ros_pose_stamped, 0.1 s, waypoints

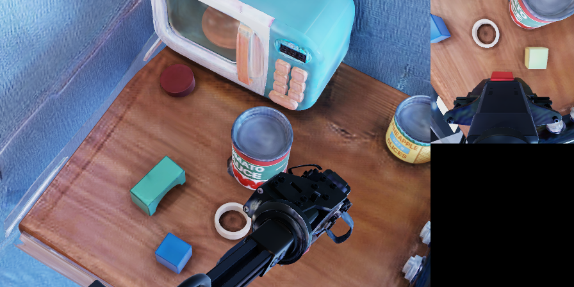R 344 -22 57, 3 9 -100, 93 -36 0, 29. Camera 94 -88 781, 37 24 -89, 55 -84 0
pose: {position: {x: 0.3443, y: -0.0222, z: 0.0574}, orientation: {x: -0.824, y: -0.565, z: -0.039, w: 0.027}}
gripper: {position: 0.0287}

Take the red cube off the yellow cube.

pose: {position: {x: 0.3362, y: -0.0267, z: 0.0401}, orientation: {x: -0.824, y: -0.565, z: -0.044, w: 0.021}}
gripper: {position: 0.0000}
